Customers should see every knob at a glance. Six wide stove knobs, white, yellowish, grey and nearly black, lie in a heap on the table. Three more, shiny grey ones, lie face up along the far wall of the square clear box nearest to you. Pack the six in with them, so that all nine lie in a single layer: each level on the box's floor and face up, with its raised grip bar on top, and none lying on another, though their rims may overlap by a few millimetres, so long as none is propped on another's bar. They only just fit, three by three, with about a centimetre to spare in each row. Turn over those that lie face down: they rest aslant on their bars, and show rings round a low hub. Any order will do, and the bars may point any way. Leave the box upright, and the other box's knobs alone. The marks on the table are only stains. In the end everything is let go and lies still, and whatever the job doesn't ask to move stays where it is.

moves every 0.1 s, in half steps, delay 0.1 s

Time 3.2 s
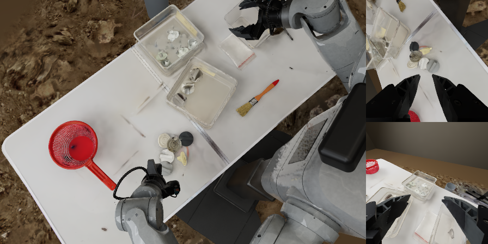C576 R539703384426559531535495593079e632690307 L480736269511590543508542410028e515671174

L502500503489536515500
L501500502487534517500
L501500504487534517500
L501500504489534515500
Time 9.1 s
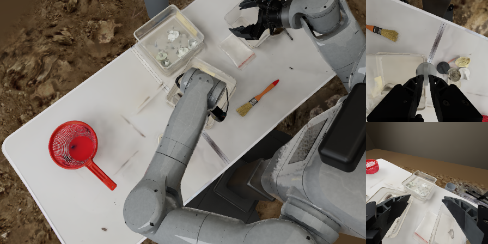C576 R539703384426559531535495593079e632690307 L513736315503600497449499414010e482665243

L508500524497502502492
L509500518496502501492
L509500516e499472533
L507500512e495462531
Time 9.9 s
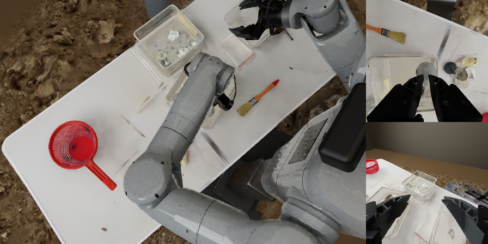C576 R539703384426559531535495593079e632690307 L517736321502600493447495415010e482655256

L505500506e496452528
L489498505
L494500499
hold
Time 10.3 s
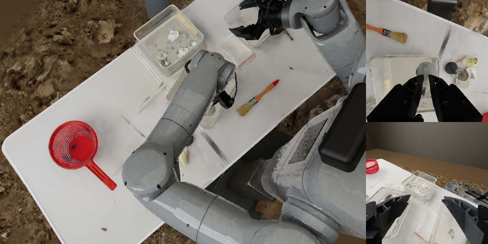C576 R539703384426559531535495593079e632690307 L518736322502600492447494415010e482650259

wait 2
L500510500
L500520500
L500542497e507496512
L503552498e508498514
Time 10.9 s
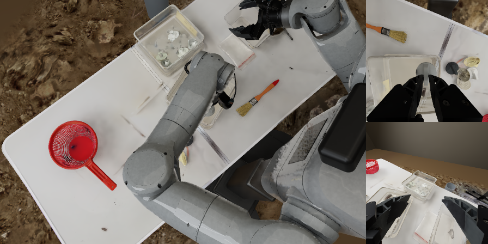C576 R539703384426559531535495593079e632690307 L518739323503600492447495415010e482651260

L494544495
L496536498499500498492
L500532497
L500530497e507500510
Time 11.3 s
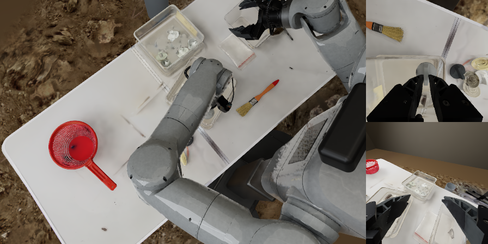C576 R539703384426559531535495593079e632690307 L518747322503600492447495415010e484652261

L502524499e507496512
L496518498
L497514500
L500514500
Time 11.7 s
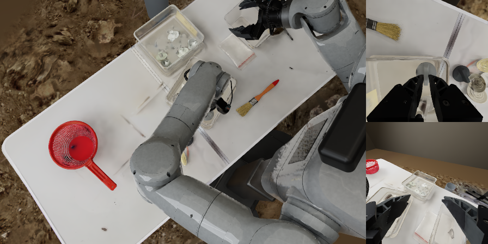C576 R539703384426559531535495593079e632690307 L518751322503600492447495415010e485652263

L500514500
L500514500
L502512499
L502508499499502498514
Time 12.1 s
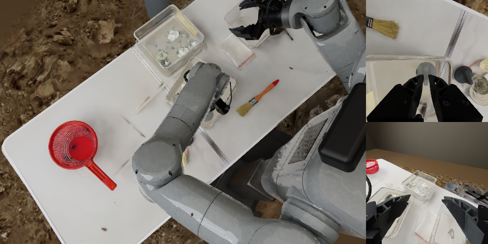C576 R539703384426559531535495593079e632690307 L518753322503600492447495415010e485653263

L502504499499502498509
L500502500500500500506
hold
hold
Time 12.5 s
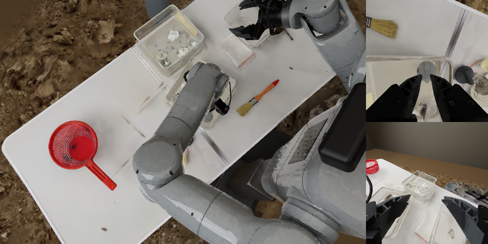C576 R539703384426559531535495593079e632690307 L518754322503600492447495416019e486653263

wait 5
L501482502
L500466503
L490438500501492502500
L482422493504484502500
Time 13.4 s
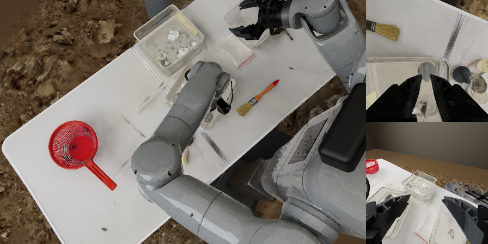C576 R539703384426559531535495593079e632690307 L518750321504600491447494415019e484652262

L471442474507476502504
L461470454508472504500
L468488456505478504500
L471500457504480502500e477484452
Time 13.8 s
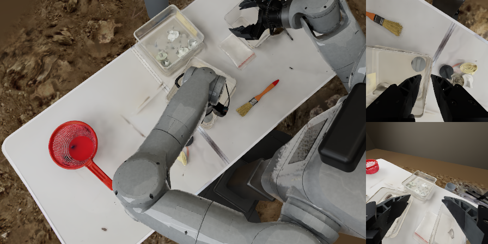C576 R539703384426559531535495593079e632690307 L511741314502600496464497407022e477646251

L467510455504476502500e479488448
L465512452502478503500
L479508468502486503500
L484508475504488502505
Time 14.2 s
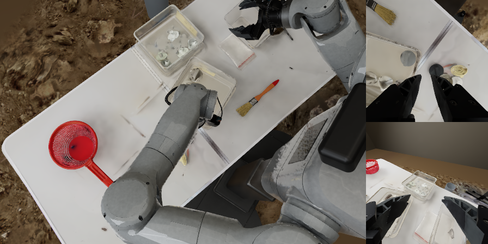C576 R539703384426559531535495593079e632690307 L506742307500600499478499403022e474645242

L485508476503488500505
L485510476501488502500
L488508484501490502500
L492506486500492500500
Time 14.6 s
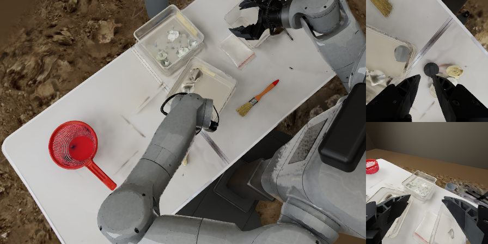C576 R539703384426559531535495593079e632690307 L503744303499600501485501401026e473646237

L492504489501492502500
L493504490501494502500
L495504489500496500500
L493504490502494499500
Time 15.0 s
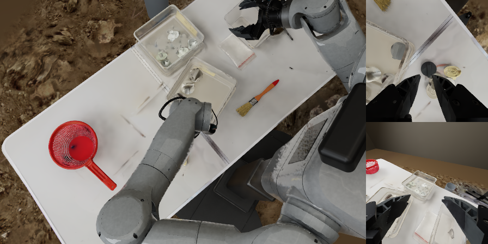C576 R539703384426559531535495593079e632690307 L502745301499600501489501401026e472646235

L493504490503494500500
L495502494
hold
hold
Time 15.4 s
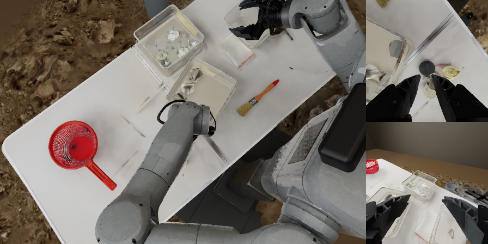C576 R539703384426559531535495593079e632690307 L501745300499600502492502400026e472646233

hold
L499518498
L499532498
L499536496
L499528498
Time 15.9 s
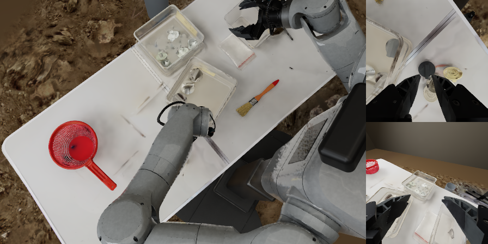C576 R539703384426559531535495593079e632690307 L501749299499600503492503400026e473648233

L497524500
L498520501
L500516500
L500512500
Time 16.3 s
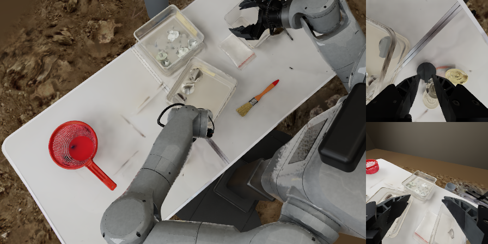C576 R539703384426559531535495593079e632690307 L500754299499600503492502400026e473650234

L499512498
L497512500
L500512500
L500508500
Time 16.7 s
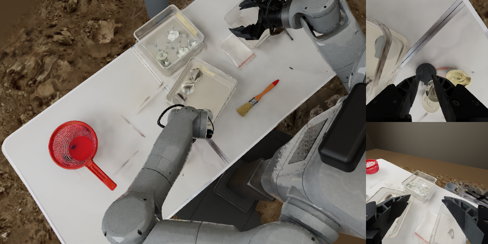C576 R539703384426559531535495593079e632690307 L500756299499600503492502400026e474651234

L500504500500500500474
L498502501500500500474
L498502501500500500487
L498500501500500500491
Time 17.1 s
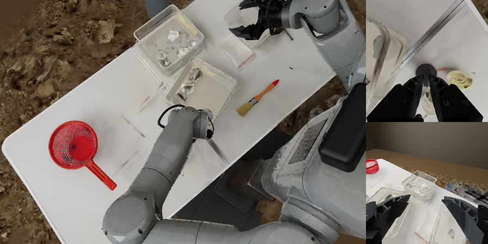C576 R539703384426559531535495593079e632690307 L500756299499600503492502400010e474652234

L498500501498500501491
L498500501498500501491
hold
hold
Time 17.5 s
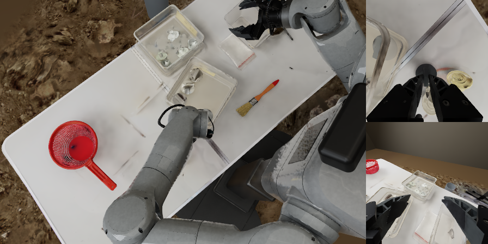C576 R539703384426559531535495593079e632690307 L500756299498600502492502400010e474652235

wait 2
L509486506
L520472510500498500492
L531434519502492499492
L535406527502488499491
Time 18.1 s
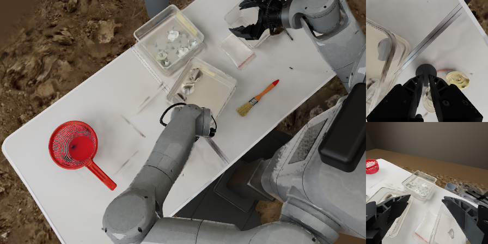C576 R539703384426559531535495593079e632690307 L503753300498600501494501400010e474650236

L523394538502484499491
L511398542502482499492
L501436559502482499492
L500474574502484499492
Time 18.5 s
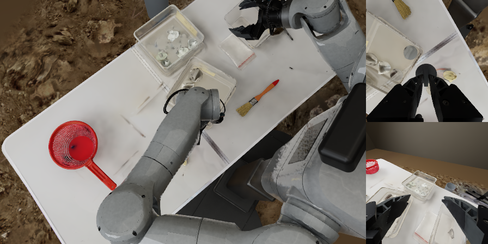C576 R539703384426559531535495593079e632690307 L507733308499600501508501400010e473645241

L500496567500484500491
L501502556500486500492
L502506546499490498492
L502506536499492498491
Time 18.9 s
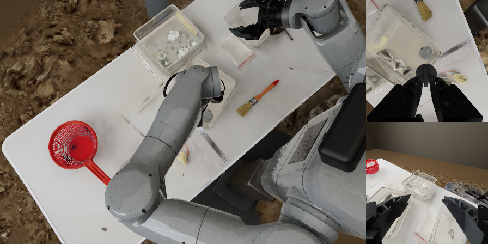C576 R539703384426559531535495593079e632690307 L507733319499600501516501401010e476646249

L501506529
L502504523500496500491
L503502520e507490522
L503502515499496498492e507488520
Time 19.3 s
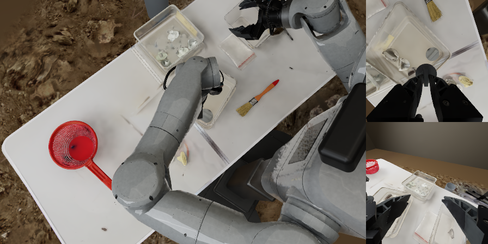C576 R539703384426559531535495593079e632690307 L507735325499600501520501402010e478647254

L497500512
L498500511
L501500512500498500491
L501502512
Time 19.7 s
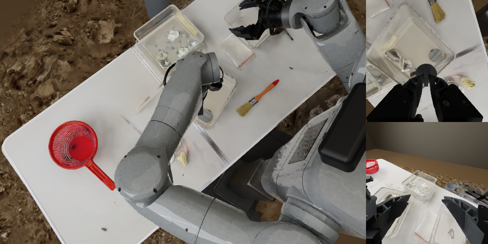C576 R539703384426559531535495593079e632690307 L507735327499600500521501402010e479646257

L502502509
L504500505
L504498502
L504498502
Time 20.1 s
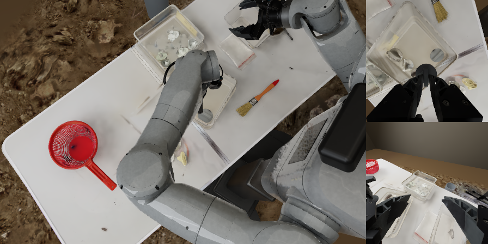C576 R539703384426559531535495593079e632690307 L506735329499600500522501402010e480646258

L504498502
hold
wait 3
L500510500
L499522498500498500491
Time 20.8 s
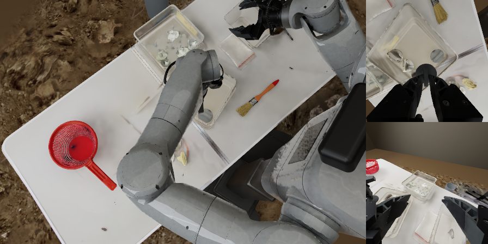C576 R539703384426559531535495593079e632690307 L507735329500600500522501402010e480646258

L497544500
L496556498500500503491
L499548496
L500538497
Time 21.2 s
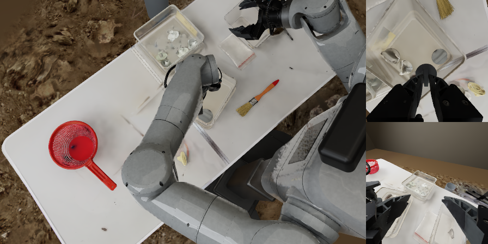C576 R539703384426559531535495593079e632690307 L507743329499600501523501403010e482650259

L499534498
L498530497500500503491
L498524497
L499520498
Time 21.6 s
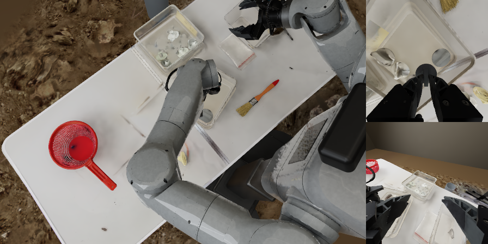C576 R539703384426559531535495593079e632690307 L507749329498600501523501403010e484653260

L497518500
L497514500
L497514500
L499514498
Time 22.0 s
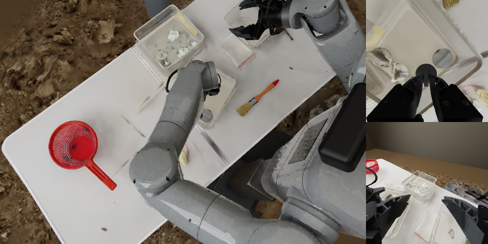C576 R539703384426559531535495593079e632690307 L507752329498600501523501403010e485655260

L499514498
L499508498
L499504498500500503514
L498502501500500503508
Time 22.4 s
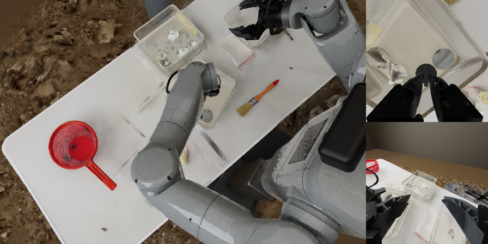C576 R539703384426559531535495593079e632690307 L507754329498600500523501403011e485656260

L500502500498500501506
hold
hold
hold
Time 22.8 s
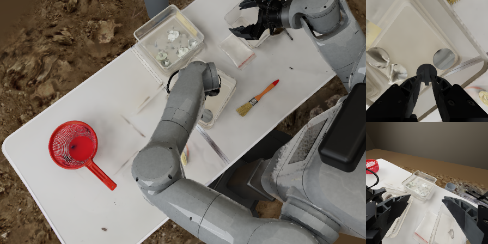C576 R539703384426559531535495593079e632690307 L507754329497600500523501403018e485656261

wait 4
L500486500
L500470500
L496442498502504499500
L494424495503506500500
L481436474503510500500
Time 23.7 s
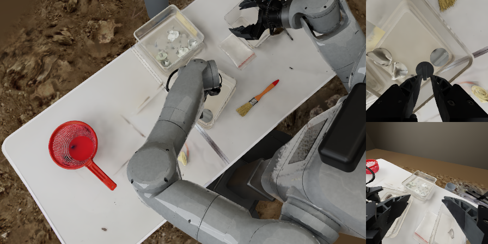C576 R539703384426559531535495593079e632690307 L506747328498600499521500402018e483652259

L471456454503514498500
L473478460502510499500
L474490457500510500505
L473498446500514500505
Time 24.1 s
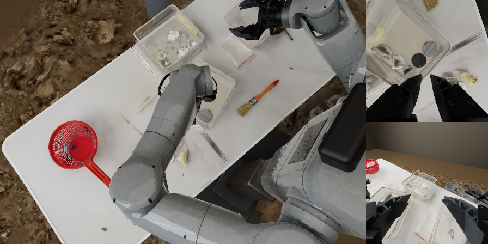C576 R539703384426559531535495593079e632690307 L502740320499600501514501401019e476646250

L462502438500512500500
L465504439502512499500
L462506438502512499500e485498429
L466508440500512500500e489500434
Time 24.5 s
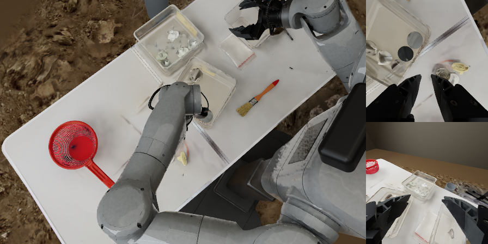C576 R539703384426559531535495593079e632690307 L495741308499600501504501400022e472644239

L471510440500512497500
L471512440500512497500
L467512442500510500500
L480506465500508500500
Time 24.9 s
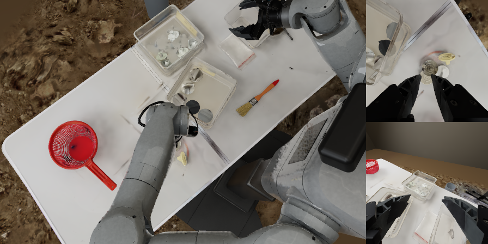C576 R539703384426559531535495593079e632690307 L487743295500600501495501400022e471643226

L484504472500506500500
L484504475502506499500
L483504473502504499500
L485502479501504502500
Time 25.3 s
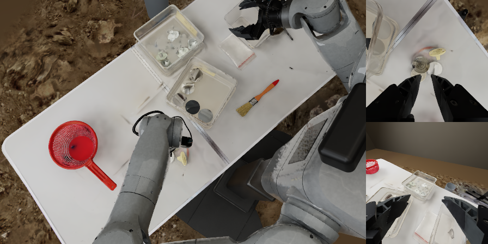C576 R539703384426559531535495593079e632690307 L484744289501600501491501400022e471642220

L490502483
L492502486500504500500e503506480
L492502489e503506483
L494502492
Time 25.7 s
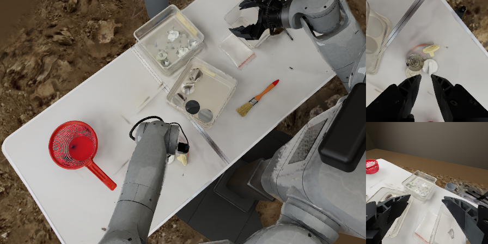C576 R539703384426559531535495593079e632690307 L482745286501600501488501401022e471641217

L494500492502502499500
L494500492
L494502492
L495500496
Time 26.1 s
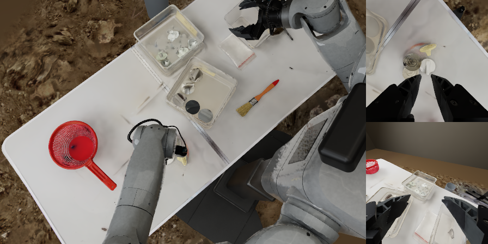C576 R539703384426559531535495593079e632690307 L481746284501600501487501401022e471642214

hold
hold
hold
L503516500
L506532498
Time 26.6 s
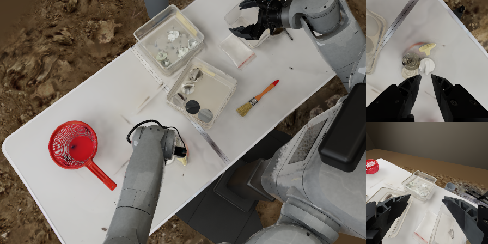C576 R539703384426559531535495593079e632690307 L481746284501600502487502401022e471642214

L508538494
L506532495
L504524499
L503520498
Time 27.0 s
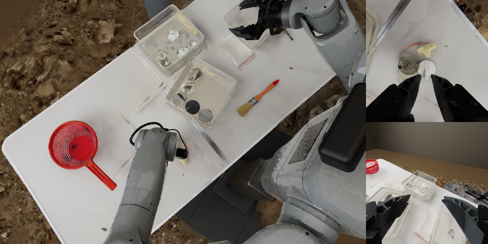C576 R539703384426559531535495593079e632690307 L482752284501600502487502401022e472645216

L503516498
L503514498
L503512500
L502514499
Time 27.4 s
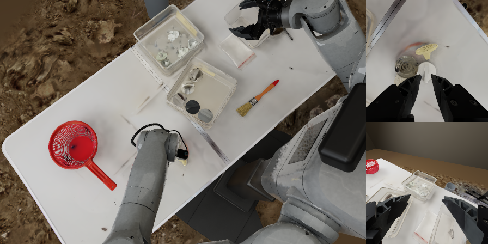C576 R539703384426559531535495593079e632690307 L483755283501600502487502401022e472646216

L503514498
L503510498
L503504500500500500478
L500502500500500500478
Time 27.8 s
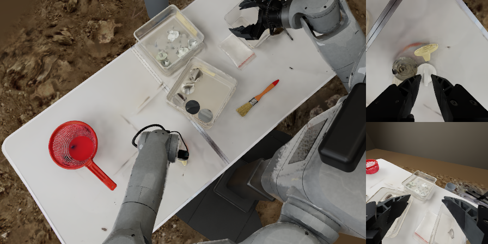C576 R539703384426559531535495593079e632690307 L483757283501600502487502401017e472647217

L500502500500500500490
L500502500500500500492
L500502500500500500492
L500502500500500500492
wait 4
L500488490
L499474478
L507450482
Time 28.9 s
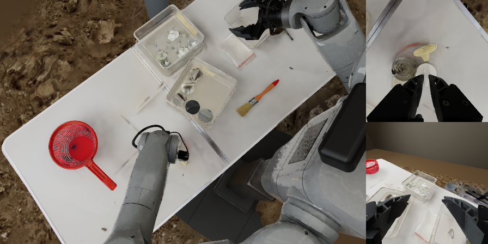C576 R539703384426559531535495593079e632690307 L483756282501600502487502401010e472646216

L516434491500498500492
L538432532
L550438565503496500492
L554450574e495512554
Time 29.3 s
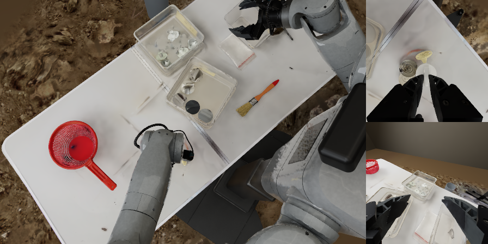C576 R539703384426559531535495593079e632690307 L488744283501600500489501401010e472642214

L545462564501498502492e498514551
L544470560
L528480539
L526488538500498500492
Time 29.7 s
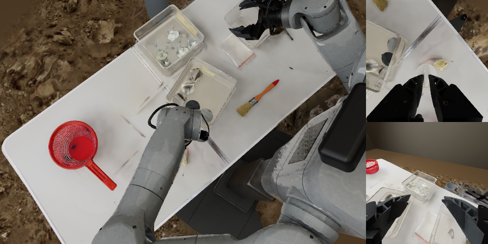C576 R539703384426559531535495593079e632690307 L497737295501600501490501400010e471644225

L534490550
L546490563502498499492
L528494539
L529498536500498500492
